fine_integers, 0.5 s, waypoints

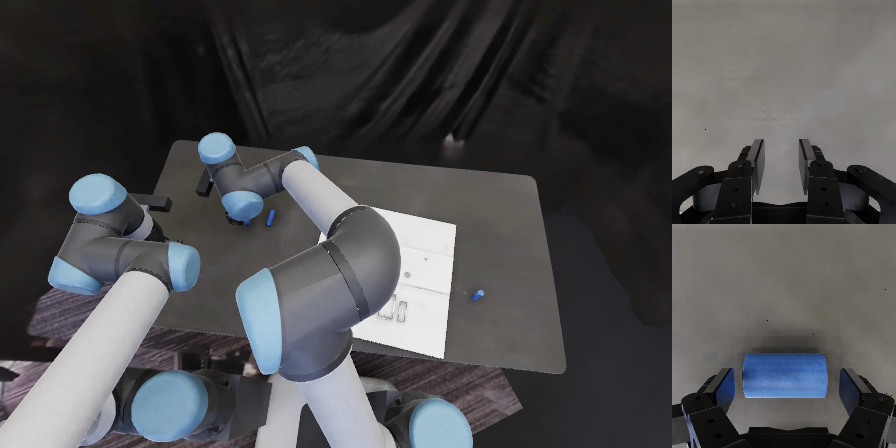R 503 252 40, 1 0 -100, 100 -8 1, 72. L 310 381 140, 0 -1 -100, 0 -100 1, 25. Camera 40 -42 951, 44 3 -90, 10 -100 2
50311,25226,4033,23092,21206,93,7153,30979,38128,13983,31351,0,-67,2512

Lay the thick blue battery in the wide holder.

50105,25087,5521,23074,21325,-34,1429,30973,38113,13979,31348,29,-64,2498
